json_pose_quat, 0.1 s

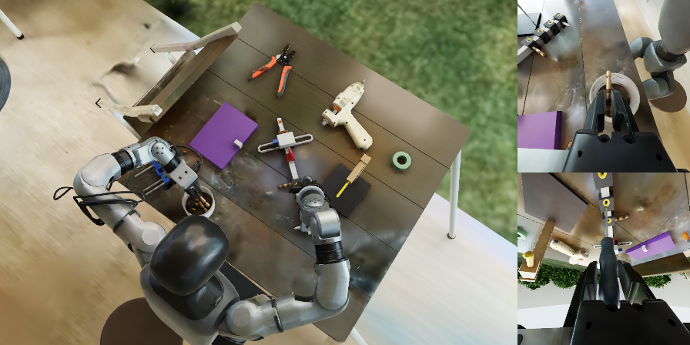R 356 -53 159, 46 37 -81, -64 77 0, 27. L 178 166 73, -10 -75 -65, -99 14 -1, 7. Camera 51 -151 1237, 23 19 -96, 61 -79 -1
{"right": {"position": [0.356, -0.053, 0.159], "rotation": [0.293, -0.322, 0.895, 0.103], "gripper": 0.027}, "left": {"position": [0.178, 0.166, 0.073], "rotation": [0.314, 0.595, -0.686, 0.277], "gripper": 0.007}}

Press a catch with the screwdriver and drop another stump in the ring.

{"right": {"rotation": [0.292, -0.322, 0.895, 0.102], "gripper": 0.000}, "left": {"position": [0.174, 0.172, 0.068], "rotation": [0.323, 0.585, -0.694, 0.267], "gripper": 0.000}}
